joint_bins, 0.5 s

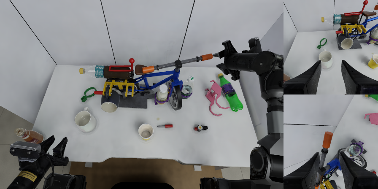R joints -5 92 -97 20 58 48, 441 -293 355, 68 22 -70, -58 -42 -70, 40. L joints -8 9 -34 1 58 -1, 127 292 292, 86 -11 -49, -12 -99 1, 40. Camera 1 -6 850, 49 2 -87, 3 -100 -1

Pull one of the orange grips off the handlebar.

131 137 122 121 122 170 100 128 128 128 128 128 128 101
